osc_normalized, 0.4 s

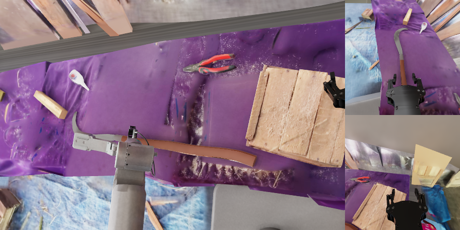R 472 -223 216, 82 11 -57, 14 -99 0, 70. L 328 370 98, 15 64 -75, 99 -14 9, 59. Camera 302 -195 849, 13 49 -86, 8 -87 -48

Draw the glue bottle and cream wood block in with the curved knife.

[0.000, 0.000, 0.000, 0.000, 0.000, 0.000, -1.00, 0.011, 0.026, -0.017, -0.018, 0.012, 0.066, -0.65]
